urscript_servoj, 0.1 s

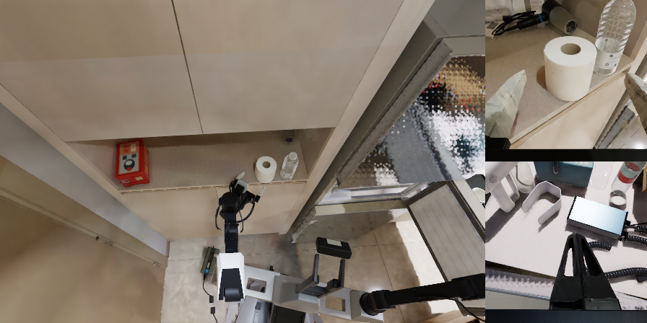R joints -76 122 -119 31 14 -4, 185 -842 323, 38 -73 -58, -88 -47 2, 0. L joints 15 64 -45 -17 -35 3, 318 291 406, 92 -37 -14, -37 -93 0, 100. Camera -123 249 1311, 50 10 -86, 19 -98 0
servoj([-1.3308, 2.1271, -2.0803, 0.5381, 0.2487, -0.0688]) # right
rq_move(255) # right
servoj([0.2597, 1.1088, -0.7816, -0.2962, -0.6032, 0.0574]) # left
rq_move(2) # left

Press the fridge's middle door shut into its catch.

servoj([-1.3286, 2.1410, -2.0906, 0.5758, 0.2390, -0.0593]) # right
rq_move(1) # left
